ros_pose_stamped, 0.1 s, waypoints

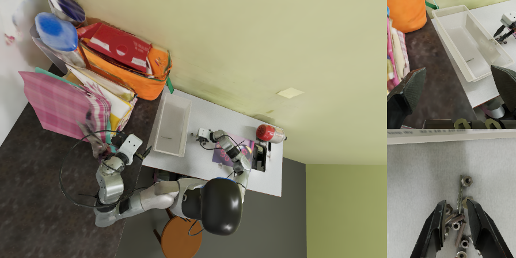R 301 -21 37, -4 48 -87, 100 2 -3, 25. L 160 280 245, 73 -32 -60, -37 -93 4, 82. Camera 84 237 864, 29 -24 -93, 22 -92 31
right_pose: {position: {x: 0.3010, y: -0.0212, z: 0.0366}, orientation: {x: -0.679, y: -0.690, z: -0.165, w: 0.189}}
right_gripper: {position: 0.0247}
left_pose: {position: {x: 0.1604, y: 0.2801, z: 0.2453}, orientation: {x: 0.879, y: -0.161, z: 0.437, w: 0.103}}
left_gripper: {position: 0.0822}

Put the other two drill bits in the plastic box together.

right_pose: {position: {x: 0.3071, y: -0.0230, z: 0.0324}, orientation: {x: -0.677, y: -0.691, z: -0.174, w: 0.185}}
right_gripper: {position: 0.0254}
left_pose: {position: {x: 0.1604, y: 0.2802, z: 0.2453}, orientation: {x: 0.879, y: -0.161, z: 0.437, w: 0.103}}
